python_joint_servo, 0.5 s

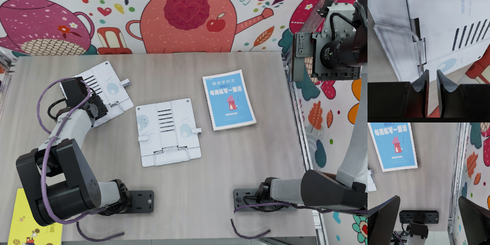R joints -12 85 110 -87 -6 -11, 276 -278 319, 48 1 -88, 1 -100 0, 87. L joints 19 85 41 -15 -6 -100, 332 325 53, 44 26 -86, 74 43 51, 11. Camera -23 28 810, 35 0 -94, -2 -100 -1
right.servo_j([-0.207, 1.490, 1.928, -1.516, -0.102, -0.191])
right.gripper.move(0.087)
left.servo_j([0.324, 1.484, 0.711, -0.268, -0.110, -1.746])
left.gripper.move(0.011)

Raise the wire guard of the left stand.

left.servo_j([0.330, 1.490, 0.704, -0.288, -0.094, -1.740])
